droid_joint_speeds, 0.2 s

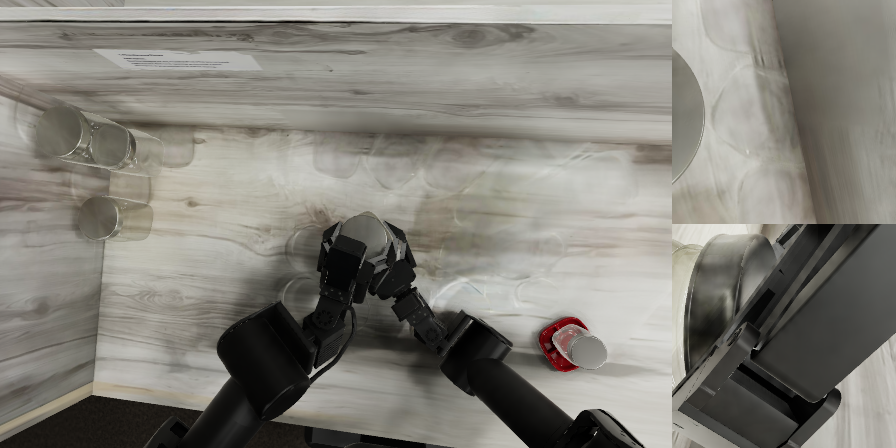R joints 0 -10 61 -56 -7 -40 -17, 301 90 55, 77 64 -8, 64 -77 0, 87. L joints 25 22 -27 -135 27 52 32, 303 84 114, 69 -19 -70, -26 -96 0, 85. Camera 312 30 842, 1 14 -99, 7 -99 -14

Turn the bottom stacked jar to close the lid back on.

[0.00, 0.00, 0.00, 0.00, 0.00, 0.00, 0.00, 0.57, 0.00, 0.00, -0.02, 0.07, -0.03, -0.07, -0.02, 0.59]
